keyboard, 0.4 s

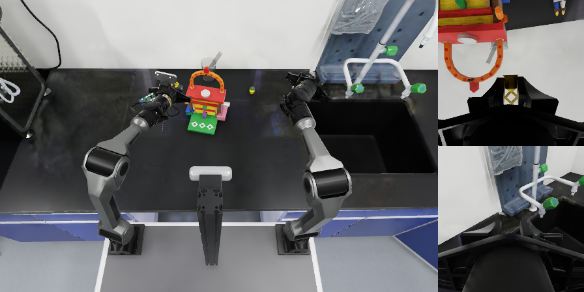R 342 696 661, 52 41 75, 80 9 -60, 30. L -154 802 725, 21 43 88, -97 -3 25, 17. Camera 1038, 2 87 50, 100 -2 0

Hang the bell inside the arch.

R> r1 L> d46 r7 w5 i1 q2 l2 x17
